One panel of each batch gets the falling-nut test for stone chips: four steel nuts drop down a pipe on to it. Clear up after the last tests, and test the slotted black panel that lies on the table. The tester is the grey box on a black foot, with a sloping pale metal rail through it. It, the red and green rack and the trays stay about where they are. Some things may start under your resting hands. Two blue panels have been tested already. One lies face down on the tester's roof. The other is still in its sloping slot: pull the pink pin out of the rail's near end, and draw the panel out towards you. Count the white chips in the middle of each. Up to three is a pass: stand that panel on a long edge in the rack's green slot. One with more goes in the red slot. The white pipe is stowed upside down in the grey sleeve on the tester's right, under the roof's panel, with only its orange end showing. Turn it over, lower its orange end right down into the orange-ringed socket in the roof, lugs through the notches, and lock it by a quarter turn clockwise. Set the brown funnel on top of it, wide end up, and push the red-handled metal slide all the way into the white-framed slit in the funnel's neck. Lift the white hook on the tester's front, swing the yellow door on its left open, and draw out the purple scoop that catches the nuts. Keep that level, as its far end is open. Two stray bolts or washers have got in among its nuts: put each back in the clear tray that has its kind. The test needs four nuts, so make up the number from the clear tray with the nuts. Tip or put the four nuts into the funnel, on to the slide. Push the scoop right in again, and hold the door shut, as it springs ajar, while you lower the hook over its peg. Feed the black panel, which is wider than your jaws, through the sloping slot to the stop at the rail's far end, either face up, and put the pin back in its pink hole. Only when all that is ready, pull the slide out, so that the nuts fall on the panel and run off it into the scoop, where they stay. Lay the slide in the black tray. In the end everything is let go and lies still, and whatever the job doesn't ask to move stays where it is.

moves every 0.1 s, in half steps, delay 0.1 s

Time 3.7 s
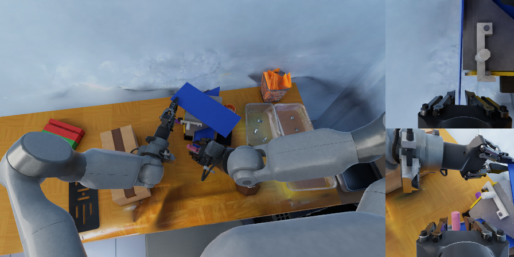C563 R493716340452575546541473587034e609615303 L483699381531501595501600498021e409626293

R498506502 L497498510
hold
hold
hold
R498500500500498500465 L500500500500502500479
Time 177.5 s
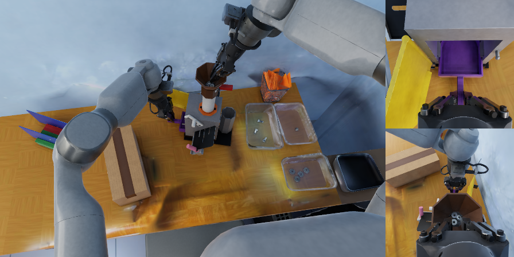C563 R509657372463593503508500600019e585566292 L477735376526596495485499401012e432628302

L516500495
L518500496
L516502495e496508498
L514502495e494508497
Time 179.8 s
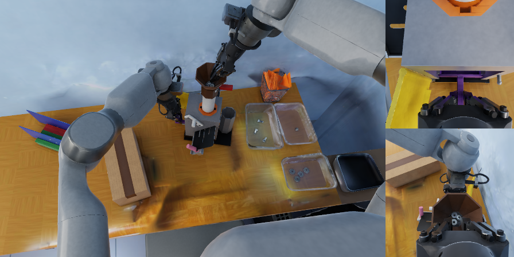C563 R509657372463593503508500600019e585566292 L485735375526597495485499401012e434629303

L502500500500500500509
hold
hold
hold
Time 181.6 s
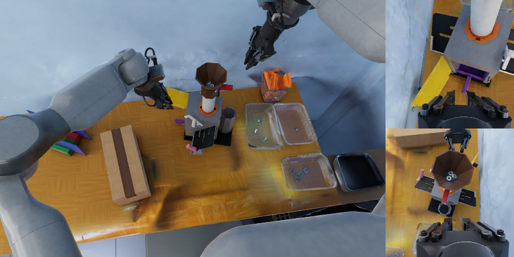C563 R537651377477597502481494598019e587563289 L478704376535592517524509403022e407613291

R607602498501478484500 L504472518503452484500
R603606491501480486500 L506484543499450486500
R599608489501482486500 L504492565495448488500e548444524
R596612483499486488500 L494492588494454495500
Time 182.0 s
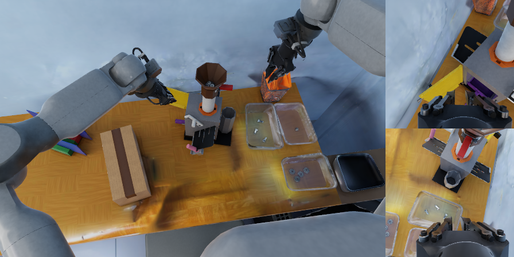C563 R558670377488599502464494593019e593568290 L480698383537588531558504419022e404613289

R592614480499488490500 L487494597494460499500
R592618478499490490500 L487498579496468500500
R591620474499490490500 L487494559500478500500
R589620472497490492500e543556512 L485498531500488500500
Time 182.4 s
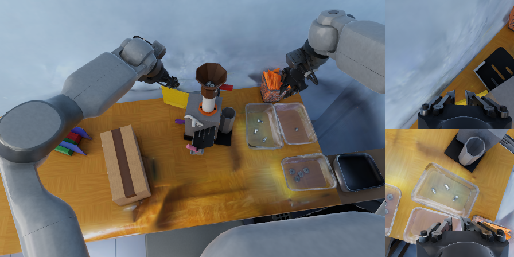C563 R576692375496600503455495589019e599575292 L480697398532588536577499436022e419605296

R587620472497492492500e543562512 L491500511e526476504
R585622476499494494500 L496502502e524470502
R585620474497492492500 L492500501
R581610473497492492500 L494502501
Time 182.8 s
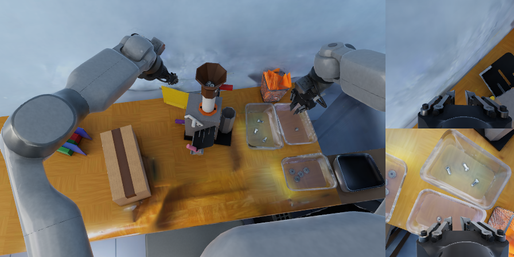C563 R592715372502600504448498585019e606585294 L479697401530588537579498439022e423601297

R570598480499494492500 L498500500
R543578486 Le518480502
R521562490e509544513 Le522476502
R508532497e510528505 L494500499
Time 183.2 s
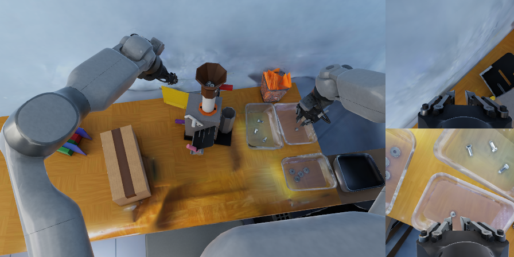C563 R603732369506600503445501583019e607593298 L479697401531588537579498439022e425600297

R504512498 L494502499
R504502500
R504502500
R504502500
hold
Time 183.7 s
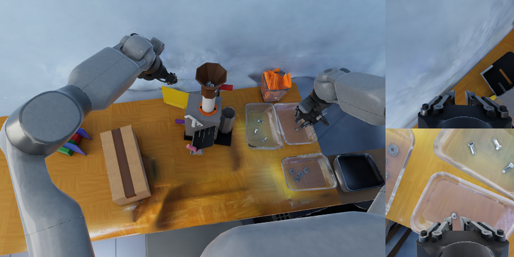C563 R603734369506600503445501583019e608596298 L479697401530588537579499439022e426598297

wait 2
R502506498
R502510498
R502512498
R502512500
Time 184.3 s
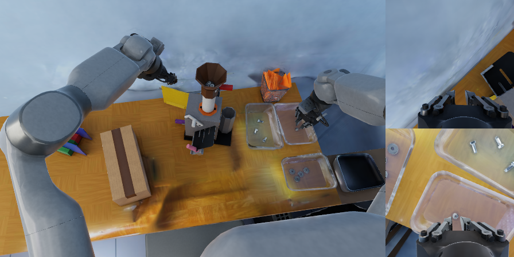C563 R604736368506600503445501583019e608597299 L479697401530588537579499439022e426598297

R502508500
R500508500
R500510502
R500514502
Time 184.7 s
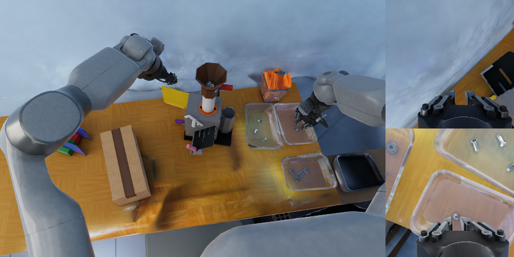C563 R604738368506600503445501583019e608598299 L479697401530588537579499439022e426598297

R500514502
R498512502
R498512502
R496508502
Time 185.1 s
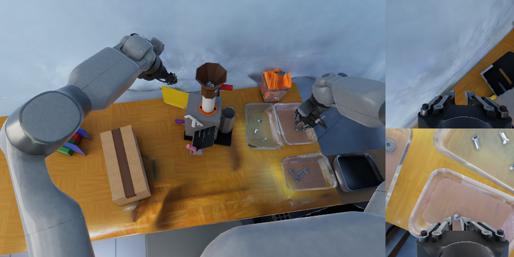C563 R605740369506600503445501584019e608600300 L479697401530588537579499439022e426598297

R496506500
R496506502
R498506502
R498506502
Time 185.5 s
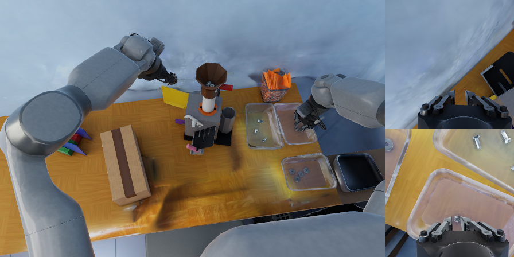C563 R604742368506600503445501584019e607600300 L479697401530588537579499439022e426598297

R500500500
R500500500
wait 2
R498502500500500500495
R496502502500500500495
